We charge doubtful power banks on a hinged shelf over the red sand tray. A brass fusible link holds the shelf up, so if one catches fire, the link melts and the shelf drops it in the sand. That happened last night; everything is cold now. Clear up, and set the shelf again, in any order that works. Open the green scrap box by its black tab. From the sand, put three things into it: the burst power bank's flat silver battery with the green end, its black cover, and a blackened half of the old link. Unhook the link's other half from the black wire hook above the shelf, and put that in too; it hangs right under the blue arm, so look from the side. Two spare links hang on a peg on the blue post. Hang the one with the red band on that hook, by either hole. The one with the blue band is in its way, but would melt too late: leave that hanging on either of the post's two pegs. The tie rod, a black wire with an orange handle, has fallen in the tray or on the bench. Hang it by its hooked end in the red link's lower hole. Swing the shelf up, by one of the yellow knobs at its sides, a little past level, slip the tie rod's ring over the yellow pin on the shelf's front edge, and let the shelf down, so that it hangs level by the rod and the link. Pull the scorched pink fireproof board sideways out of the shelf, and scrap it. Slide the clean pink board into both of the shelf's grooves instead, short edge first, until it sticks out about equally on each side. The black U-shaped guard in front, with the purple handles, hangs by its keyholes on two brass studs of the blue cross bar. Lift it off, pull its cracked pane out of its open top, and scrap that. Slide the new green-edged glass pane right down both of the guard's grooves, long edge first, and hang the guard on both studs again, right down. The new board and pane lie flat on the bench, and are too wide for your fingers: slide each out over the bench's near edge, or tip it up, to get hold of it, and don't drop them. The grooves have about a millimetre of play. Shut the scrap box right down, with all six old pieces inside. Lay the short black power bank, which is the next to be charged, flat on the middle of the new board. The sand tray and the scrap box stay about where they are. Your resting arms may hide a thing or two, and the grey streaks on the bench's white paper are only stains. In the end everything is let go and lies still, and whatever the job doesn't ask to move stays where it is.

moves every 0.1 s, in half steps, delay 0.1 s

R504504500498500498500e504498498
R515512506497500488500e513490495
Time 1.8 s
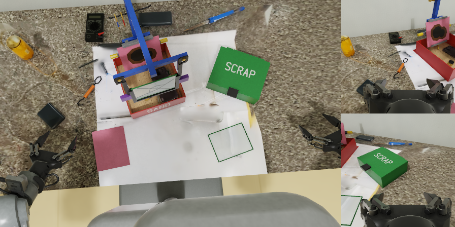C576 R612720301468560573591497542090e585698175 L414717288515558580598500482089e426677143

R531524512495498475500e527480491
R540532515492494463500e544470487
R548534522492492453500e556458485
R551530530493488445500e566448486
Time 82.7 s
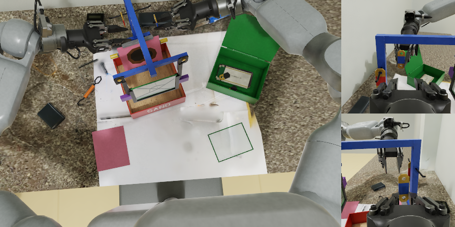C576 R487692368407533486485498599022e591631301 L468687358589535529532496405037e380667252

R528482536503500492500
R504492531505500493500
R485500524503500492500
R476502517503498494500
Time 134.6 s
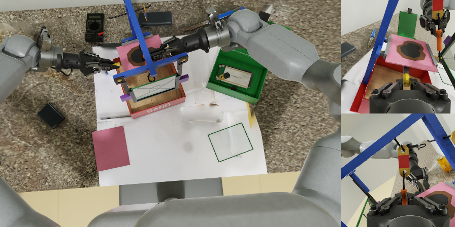C576 R477695341405516474487557581011e600646295 L455719347589545510530460414015e382630270

R493504505509500505490 L498504500508502503500
R496506503508500503490 L498504500508500503500
R495504505508500503490 L498504502510500503500
R496504503508500503490 L498504500510500503500
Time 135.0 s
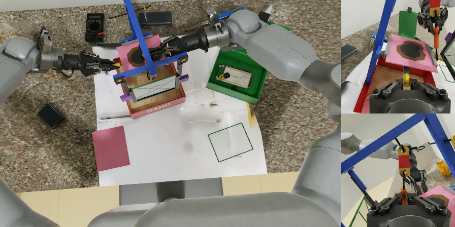C576 R477696343404515475486551585011e600647295 L455720347588546512531465412015e381630268

R494504501506498503490 L498504500510500503500
R496504502 L498504500508500503500
R496502500504500502490 L498504500508500503500
R496502500 L498504500506500503500
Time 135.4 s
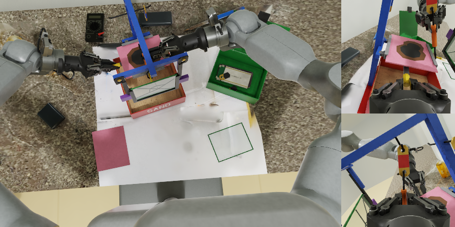C576 R476697343404515475485548586011e599648295 L455720347587547515532471410015e380629267

L498502500506500503500
hold
hold
R500500500500500502519 L498502500500502500516
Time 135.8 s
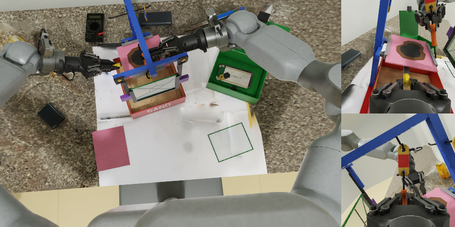C576 R476697343404515475485547587011e599648295 L455721347586548517532474409015e380629266

R500500500500500502519 L498502500500502500516
R498500500500500500516 L500502502500500500512
R498498500500498500505
hold
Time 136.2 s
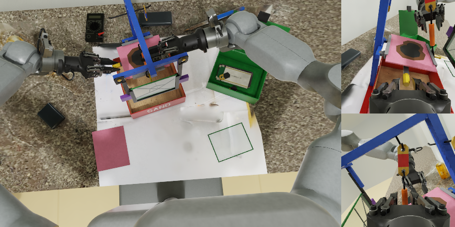C576 R476697343404514475485547587029e599648295 L455721347586548516532474409029e380629267

hold
hold
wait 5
R529498508500502500500 L484492496
R557494515498502500500 L468482494
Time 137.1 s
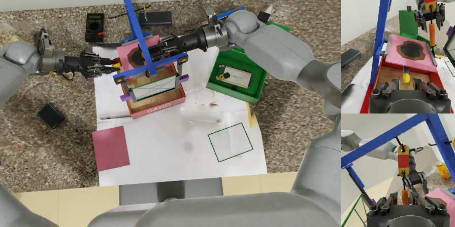C576 R477696343404514474483547587029e599648295 L454720347587548516531474409029e379629266

R556496519 L468484496
R548508520490510501500 L468484498
R543514513477516503500 L463480491
R545526513469522504500 L468484498
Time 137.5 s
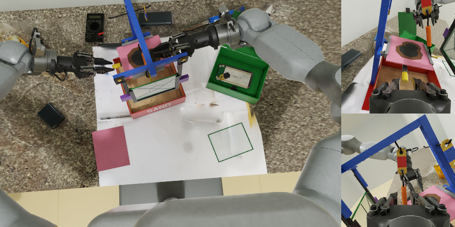C576 R485696346403512477486551585029e602648293 L449717346587547516531474409029e378628264

R541530511468524502500 L484494502
R539532509468524502494
R539530509467524504494
R539530509465524504493
